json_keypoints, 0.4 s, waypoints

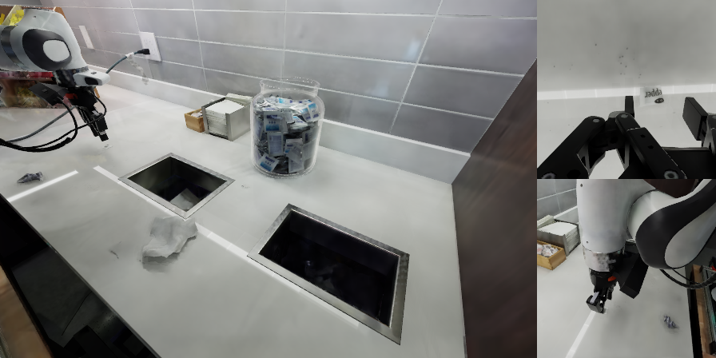R 478 297 47, -1 2 -100, 2 100 2, 50. Camera 231 -575 399, 67 44 -60, 57 -82 3
{"arm": {"points": [478.2, 295.2, 166.9, 476.9, 261.9, 46.4, 478.2, 332.3, 47.5]}}

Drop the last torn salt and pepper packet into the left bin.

{"arm": {"points": [481.2, 296.0, 131.3, 484.7, 261.2, 11.4, 478.4, 330.6, 11.3]}}
